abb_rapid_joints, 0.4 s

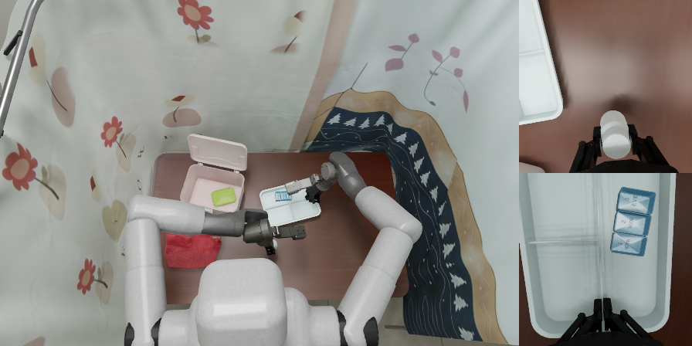R joints 77 36 -116 -59 25 0 54, 466 -231 36, -5 23 -97, 97 23 0, 2. L joints -82 11 110 -102 -101 56 21, 271 -78 101, 2 -23 -97, -99 -13 1, 33. Camera 30 -14 1355, 38 -2 -92, -3 -100 1
T_ROB_R: MoveAbsJ [77.5,36.3,-116.1,-59.0,25.3,0.0,54.2], vmax, fine, tool0;
T_ROB_R: g_MoveTo 2.0;
T_ROB_L: MoveAbsJ [-82.3,10.9,109.8,-102.4,-100.8,55.6,21.4], vmax, fine, tool0;
T_ROB_L: g_MoveTo 32.6;

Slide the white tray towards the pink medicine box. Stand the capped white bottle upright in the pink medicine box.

T_ROB_R: MoveAbsJ [76.4,51.5,-113.4,-83.3,34.6,24.4,40.0], vmax, fine, tool0;
T_ROB_R: g_MoveTo 0.0;
T_ROB_L: MoveAbsJ [-101.1,21.2,116.1,-99.8,-79.6,51.9,-17.2], vmax, fine, tool0;
T_ROB_L: g_MoveTo 22.5;
